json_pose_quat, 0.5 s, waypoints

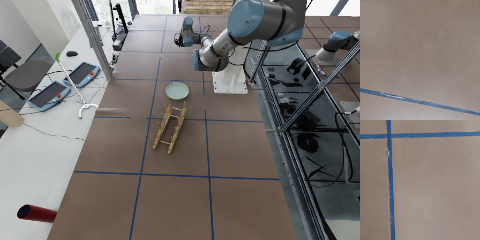R 422 -882 187, -6 -2 -100, -2 -100 3, 88. L 403 -337 118, 18 -44 -88, 95 30 5, 24. Camera 369 1106 1013, 2 -57 -82, -100 -3 0
{"right": {"position": [0.422, -0.882, 0.187], "rotation": [0.012, 0.999, -0.011, -0.031], "gripper": 0.088}, "left": {"position": [0.403, -0.337, 0.118], "rotation": [0.210, 0.576, 0.780, -0.126], "gripper": 0.024}}

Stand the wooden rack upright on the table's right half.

{"left": {"position": [0.437, -0.166, 0.135], "rotation": [0.179, 0.726, 0.642, -0.168], "gripper": 0.036}}
